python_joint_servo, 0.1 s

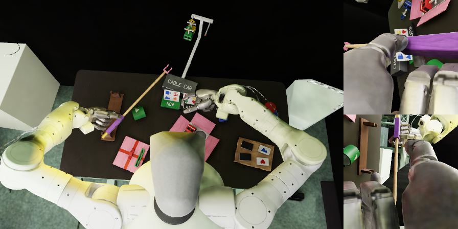R joints 87 -50 -2 96 -25 23 -21, 416 -30 265, -47 82 -33, -72 -14 68, 57, tips -38 -63 203, -35 -128 203, -15 -76 100, 4 -80 92, 22 -87 79. L joints 137 -63 -78 94 10 32 -18, 387 267 201, -15 -97 -19, 29 14 -95, 17, tips -31 91 191, -31 116 192, -12 79 98, 5 80 91, 25 86 80. Camera 5 4 1310, 34 2 -94, 4 -100 -1
right.servo_j([1.515, -0.871, -0.033, 1.669, -0.444, 0.400, -0.374])
right.gripper.move(0.057)
right.move_thumb(-0.038, -0.063, 0.203)
right.move_index(-0.035, -0.128, 0.203)
right.move_middle(-0.015, -0.076, 0.100)
right.move_ring(0.004, -0.080, 0.092)
right.move_little(0.022, -0.087, 0.079)
left.servo_j([2.389, -1.102, -1.353, 1.638, 0.171, 0.554, -0.314])
left.gripper.move(0.017)
left.move_thumb(-0.031, 0.091, 0.191)
left.move_index(-0.031, 0.116, 0.192)
left.move_middle(-0.012, 0.079, 0.098)
left.move_ring(0.005, 0.080, 0.091)
left.move_little(0.025, 0.086, 0.080)

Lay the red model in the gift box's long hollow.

right.servo_j([1.445, -0.885, 0.010, 1.657, -0.267, 0.299, -0.377])
right.gripper.move(0.060)
left.gripper.move(0.000)
left.move_thumb(-0.031, 0.091, 0.192)
